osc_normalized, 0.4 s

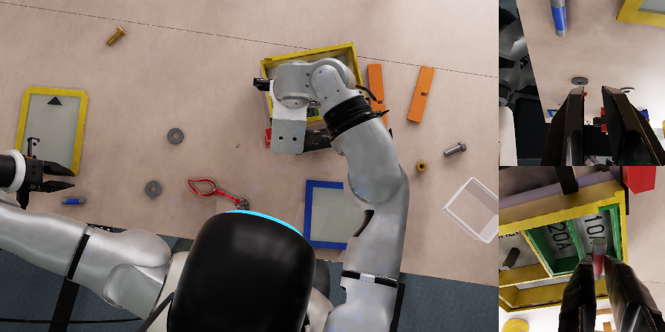R 327 29 91, 16 6 -99, -25 97 2, 9. L 94 332 69, 19 -57 -80, 93 36 -3, 14. Camera 56 7 920, 17 6 -98, 30 -95 0

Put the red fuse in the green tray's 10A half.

[0.000, 0.000, 0.002, -0.001, -0.001, 0.003, 1.00, -0.087, 0.046, 0.004, 0.052, -0.006, -0.102, 0.67]
